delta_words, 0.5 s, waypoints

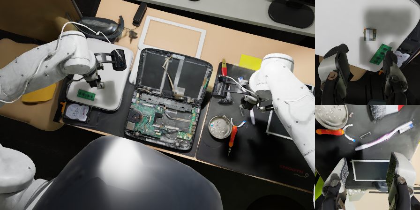R 294 873 178, 0 100 -1, 25 1 97, 60. L -218 923 261, 4 100 0, 20 -1 -98, 49. Camera 1045, 0 99 17, 100 0 0

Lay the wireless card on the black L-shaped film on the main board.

R left 1 up 1 tipaway 0 close 1 L down 15 near 3 cw 1 tipleft 2 close 2
